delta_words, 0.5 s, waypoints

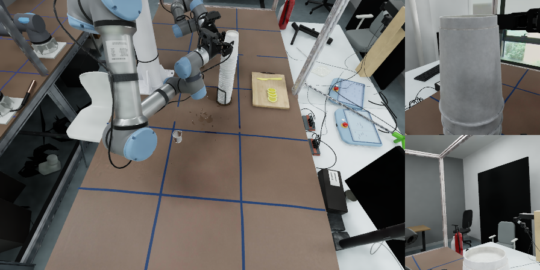R 123 552 948, 64 0 77, 76 8 -64, 87. L 118 668 1024, 46 38 -80, -87 0 -50, 82. Camera 1010, 2 82 57, 100 -2 0

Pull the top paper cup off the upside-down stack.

R right 23 away 23 tipnear 1 L right 16 down 6 near 14 tipaway 0 close 1
